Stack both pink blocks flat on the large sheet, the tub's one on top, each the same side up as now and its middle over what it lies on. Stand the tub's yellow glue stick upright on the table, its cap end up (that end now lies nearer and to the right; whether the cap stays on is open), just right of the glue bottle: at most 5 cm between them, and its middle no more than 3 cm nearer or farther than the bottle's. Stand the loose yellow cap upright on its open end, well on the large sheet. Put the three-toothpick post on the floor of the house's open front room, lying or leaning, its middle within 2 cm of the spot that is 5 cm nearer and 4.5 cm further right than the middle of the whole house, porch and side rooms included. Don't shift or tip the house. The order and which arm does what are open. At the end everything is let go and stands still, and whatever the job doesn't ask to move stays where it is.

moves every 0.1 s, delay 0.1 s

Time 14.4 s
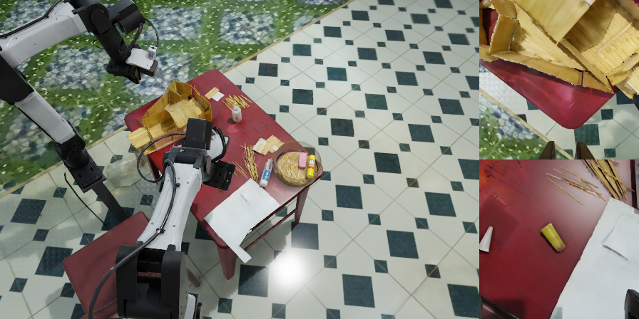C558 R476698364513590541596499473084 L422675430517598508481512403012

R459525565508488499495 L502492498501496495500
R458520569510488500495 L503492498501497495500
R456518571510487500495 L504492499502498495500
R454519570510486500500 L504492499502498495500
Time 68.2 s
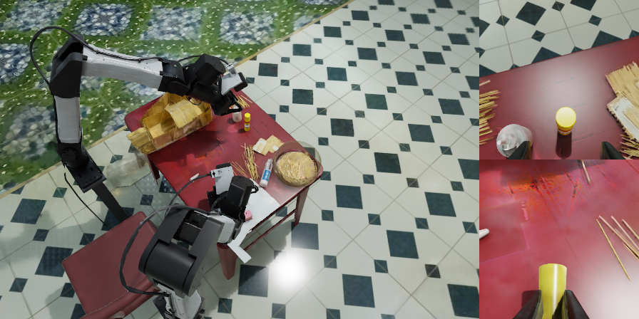C558 R486712365479555581596497527013 L499693422568569527537500407038

R499474466464498488490
R495514458451496485490
R492536450444495482490
R494540448444491479490
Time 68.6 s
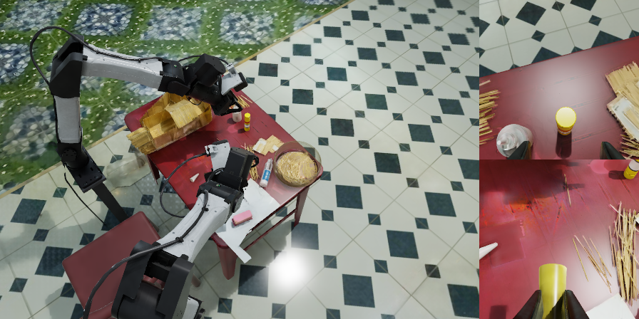C558 R486699362487577562595491531013 L499693422568569527537500407038

R499534449447489476490
R502524452451485473490
R504518455454482472490
R505513457456479471490
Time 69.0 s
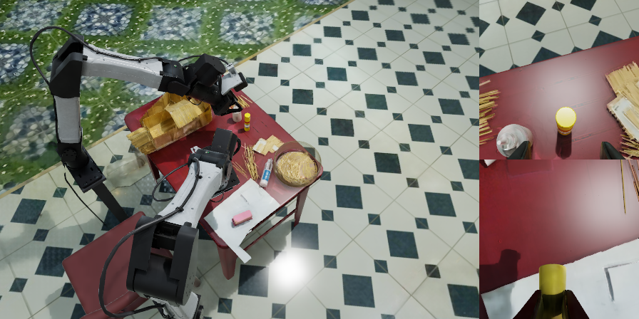C558 R484707353502598520587488548013 L499693422568569527537500407038

R508511459457478471490
R509509460458476471490
R510508462459474471490
R510507467464476475490
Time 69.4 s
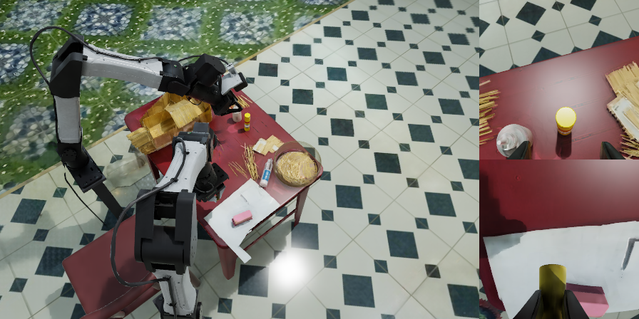C558 R483712346527595487571490570013 L499693422568569527537500407038

R511505472469478478490
R512505479478485484490
R511505485485489489490
R509502488489493493490
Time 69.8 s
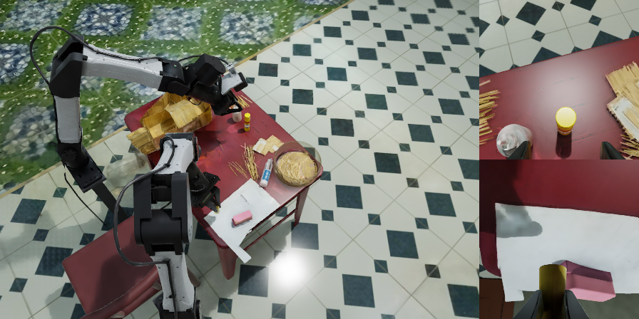C558 R484716342545586474557495582013 L499693422568569527537500407038

R507501488491495495490
R505501488491495496490
R504501488492496497490
R503501488492496497490
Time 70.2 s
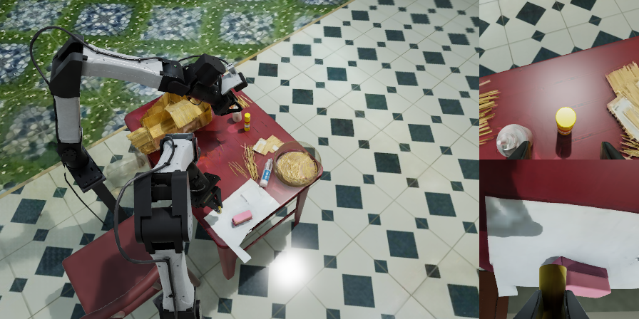C558 R485716342547584474556495583013 L499693422568569527537500407038

R503501488492496498490
R502500490493497498490
R502499492494498499490
R501499494496499499490
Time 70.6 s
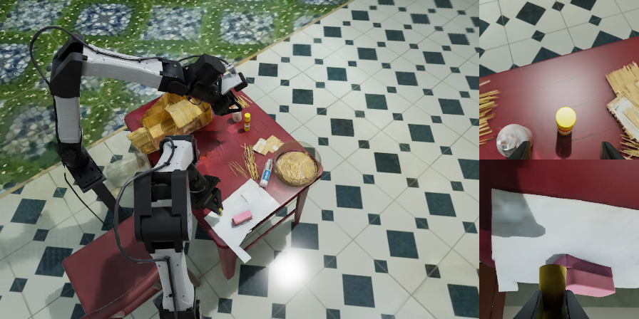C558 R485716340548582471554498584013 L499693422568569527537500407038

R500499497
hold
hold
hold
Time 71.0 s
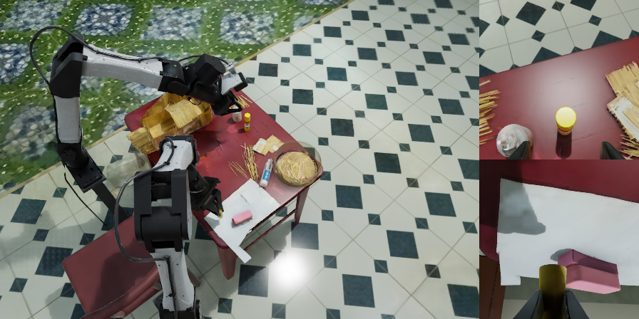C558 R485716339549581469553500585013 L499693422568569527537500407038

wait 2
R500505501
R500509501
R500514501
R500518502
R500517504
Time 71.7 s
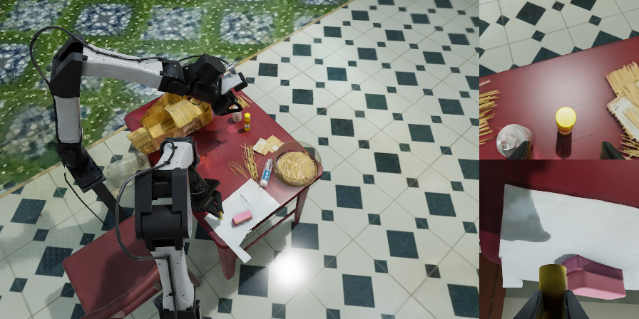C558 R486719338549581467553502585013 L499693422568569527537500407038

R500514505503500500490
R500510506504500501490
R500507505503500501490
R500505505
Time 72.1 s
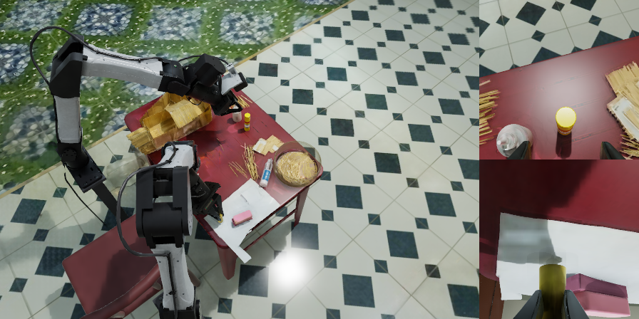C558 R486722338549581468553501585013 L499693422568569527537500407038

R500504504
R500503503
R500503503
R500502503
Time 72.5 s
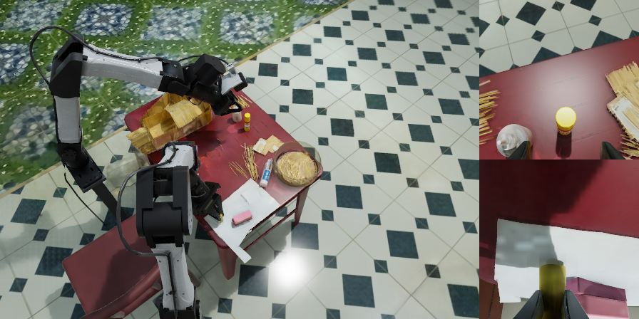C558 R485722338549581468553501585013 L499693422568569527537500407038

R500502503
R500502501
hold
hold
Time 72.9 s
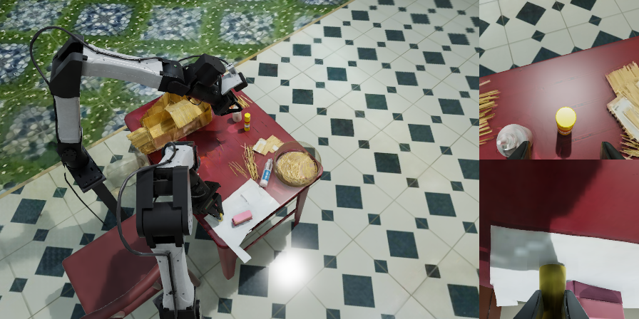C558 R485723339549582469553500585013 L499693422568569527537500407038

hold
hold
R499500500500500500534
R499500500500500500534
R499500500500501500525
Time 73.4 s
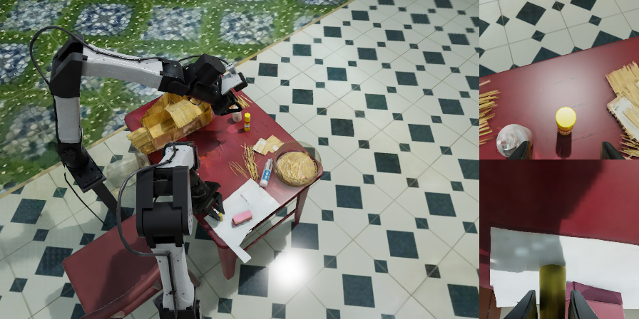C558 R485723339549582469553500585045 L499693422568569527537500407038

hold
R495485503
R490471506
R487445509507500499500
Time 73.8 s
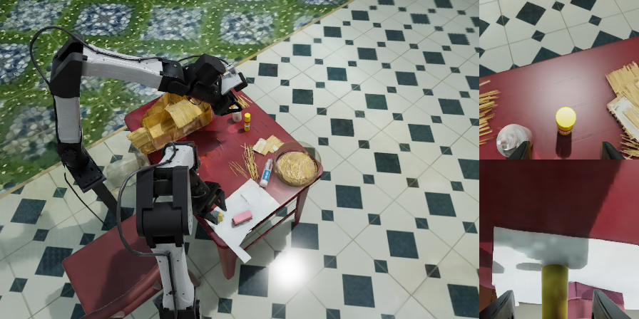C558 R484719340549582470553500585046 L499693422568569527537500407038

R484424509514500497500
R488421502517501497500
R493424500519502496500
R499444497515503496500
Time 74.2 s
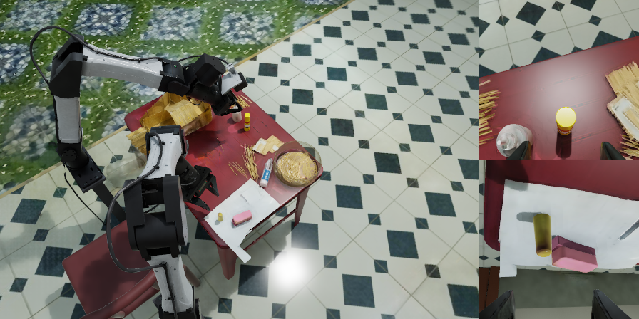C558 R480701344549585483552487585046 L499693422568569527537500407038

R501462496510502496500
R502476498506502497500
R502482500505501497500
R502484502506501497500
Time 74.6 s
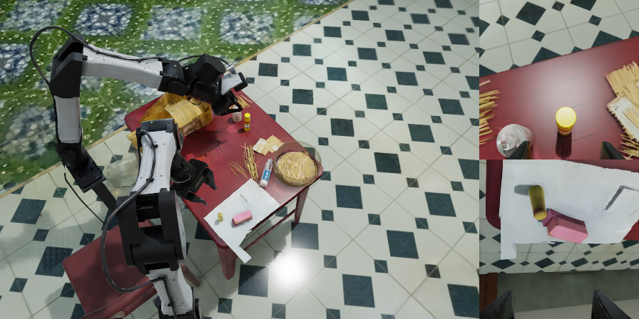C558 R480695342550585485553483583046 L499693422568569527537500407038

R501485502506501498500
R501486503506501498500
R501486503506501498500
R501487503505500498500
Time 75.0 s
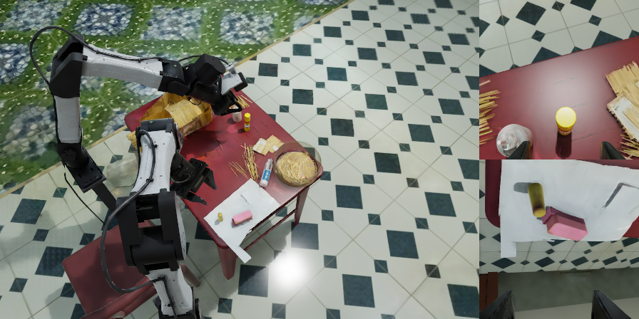C558 R480694342551585487553481583046 L499693422568569527537500407038

R501491502504500499500
R501496500
hold
hold
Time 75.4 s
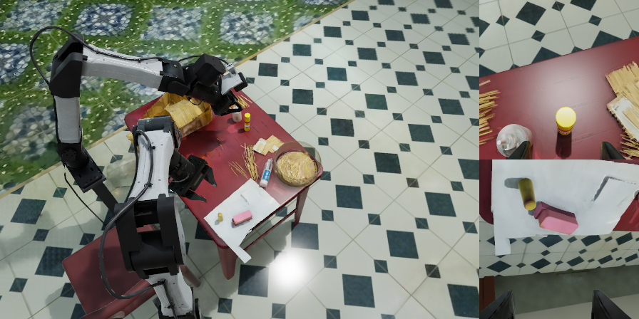C558 R480691343552585490553477582046 L499693422568569527537500407038

hold
hold
hold
hold
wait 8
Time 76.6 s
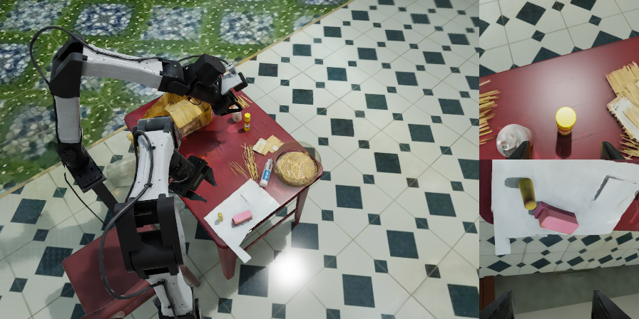C558 R480691343552585490553478582046 L499693422568569527537500407038

done
